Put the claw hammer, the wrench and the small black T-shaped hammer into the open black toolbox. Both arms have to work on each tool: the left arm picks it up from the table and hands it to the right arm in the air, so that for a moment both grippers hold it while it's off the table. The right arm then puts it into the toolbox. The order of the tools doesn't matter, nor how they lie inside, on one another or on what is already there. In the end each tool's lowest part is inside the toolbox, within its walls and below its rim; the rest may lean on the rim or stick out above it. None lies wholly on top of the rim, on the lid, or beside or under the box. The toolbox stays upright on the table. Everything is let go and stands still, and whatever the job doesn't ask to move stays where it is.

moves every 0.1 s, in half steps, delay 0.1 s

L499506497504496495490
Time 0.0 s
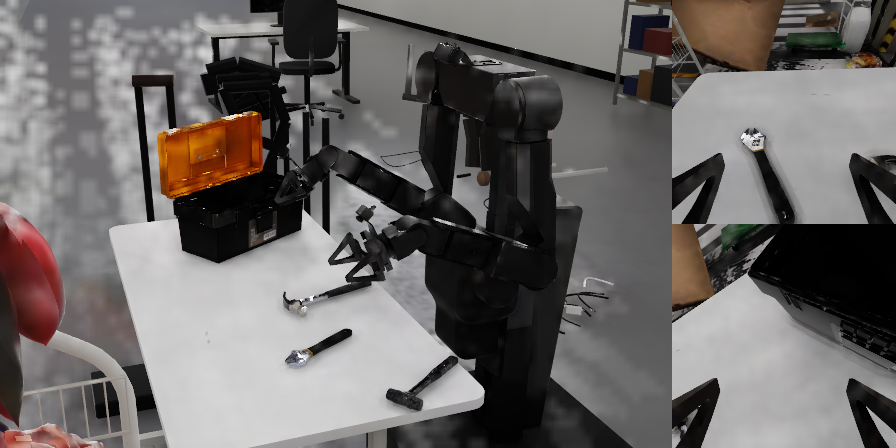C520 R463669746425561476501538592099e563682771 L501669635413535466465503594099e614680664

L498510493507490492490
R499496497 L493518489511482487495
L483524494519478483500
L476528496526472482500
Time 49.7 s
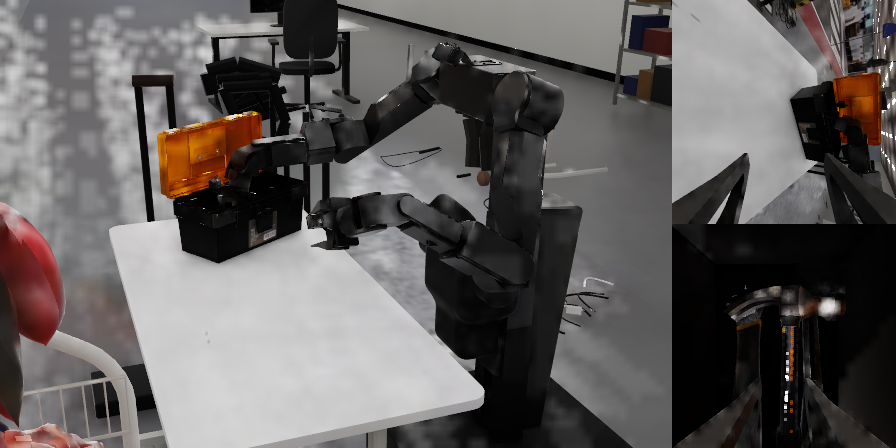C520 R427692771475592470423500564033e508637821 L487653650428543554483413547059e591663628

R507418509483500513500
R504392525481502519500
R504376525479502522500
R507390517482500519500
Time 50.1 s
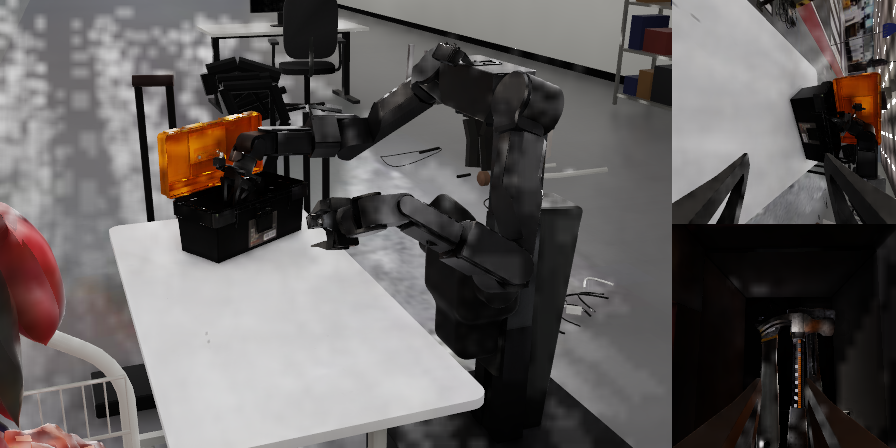C520 R429676769468585458423503564033e511636827 L487653650428543554483413547059e591663628

R508412513486500516500
R506442513492502512500
R505460515495502507500
R503476514
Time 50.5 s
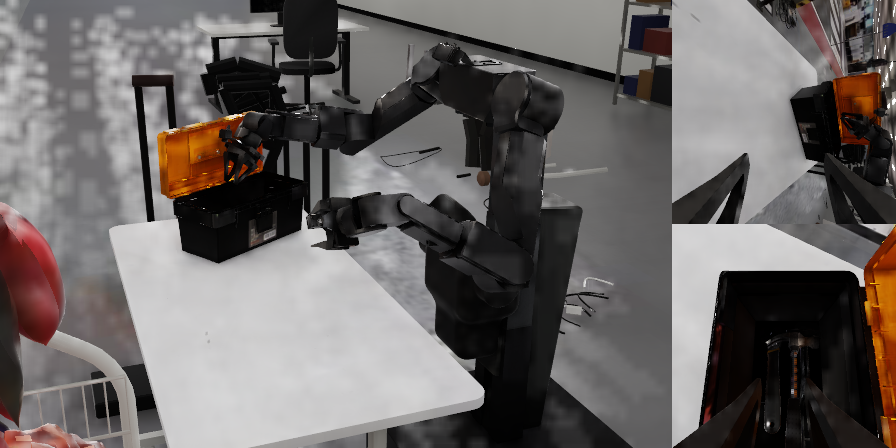C520 R430661769461577450423501563033e515634832 L487653650428543554483413547059e591663628

R501486515e509504505
R501492515e507504505
R500494511
R503498510
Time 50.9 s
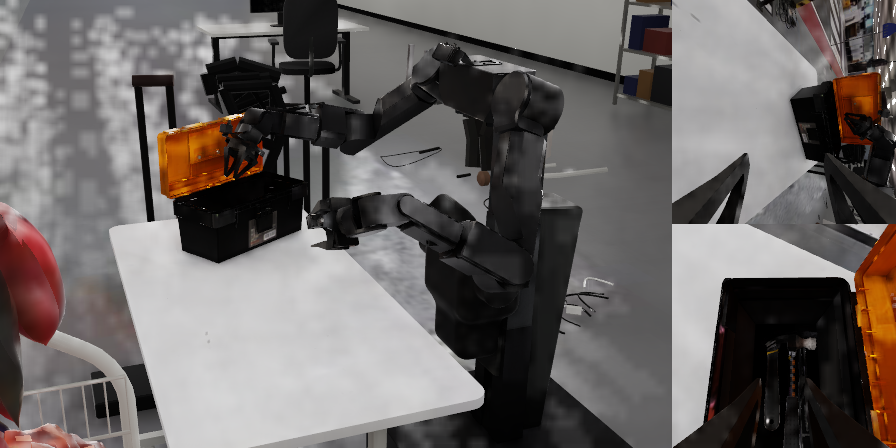C520 R429659771460577450423501564033e515634833 L487653650428543554483413547059e591663628

R503500510
R502500505
R501498504
R499496504
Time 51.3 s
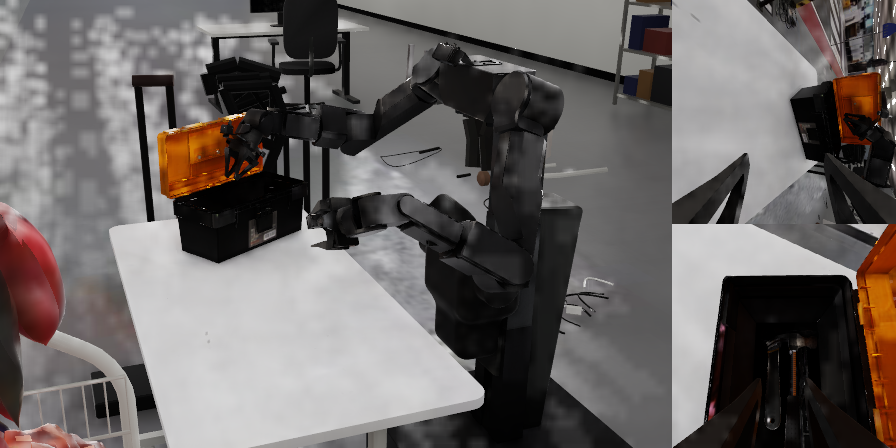C520 R430659771460577450423501564033e516635833 L487653650428543554483413547059e591663628

hold
hold
hold
hold
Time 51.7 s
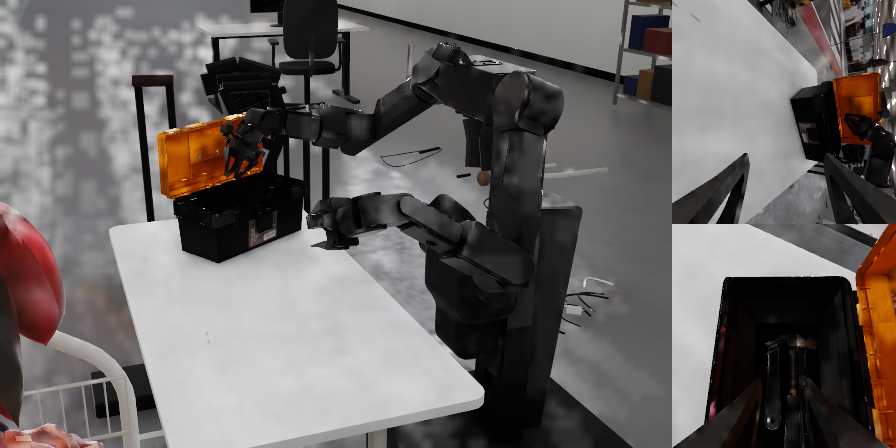C520 R430659771460577450423501564033e516635833 L487653650428543554483413547059e591663628

hold
hold
hold
hold
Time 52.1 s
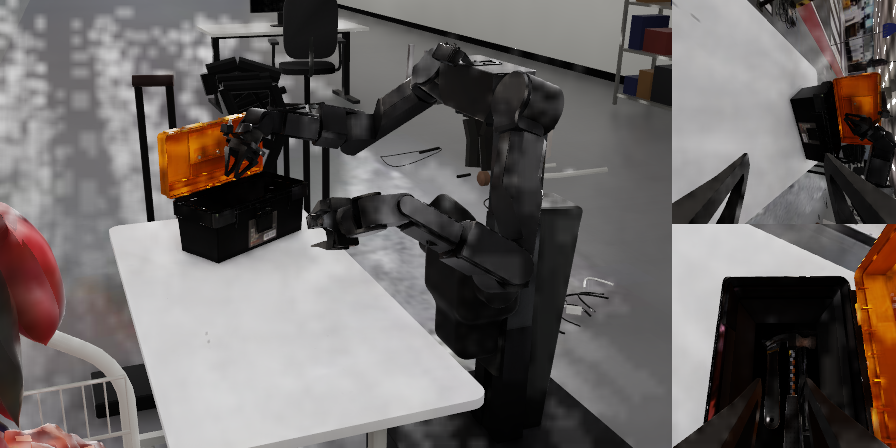C520 R430659771459577450423501564033e516635833 L487653650428543554483413547059e591663628

hold
hold
hold
hold
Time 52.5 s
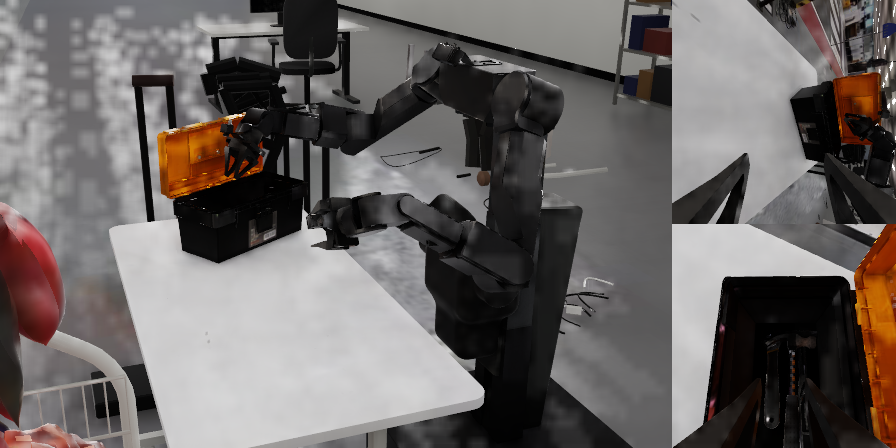C520 R430659771459577450423501564033e516635833 L487653650428543554483413547059e591663628

done
